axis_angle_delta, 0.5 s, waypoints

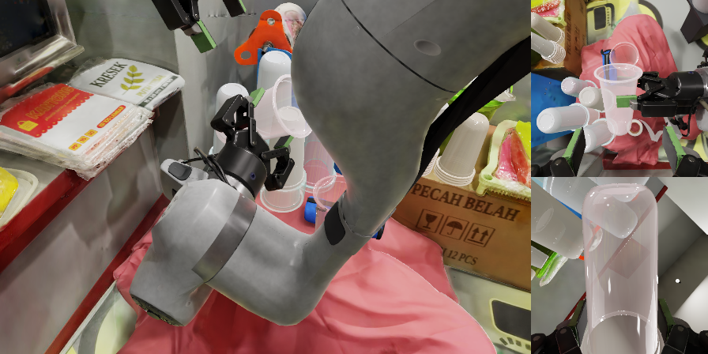R 486 -1 287, 92 -37 13, 13 61 79, 78. L 483 68 419, -7 -50 -86, -92 37 -14, 87. Camera -72 22 668, 73 -2 -68, 0 -100 3

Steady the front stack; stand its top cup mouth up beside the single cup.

right position: -1.7 -0.1 -3.3; rotation: -0.90 0.44 -0.06 31.0; gripper: 7.8
left position: 0.0 0.0 0.0; rotation: -0.04 0.08 -1.00 0.1; gripper: 8.8
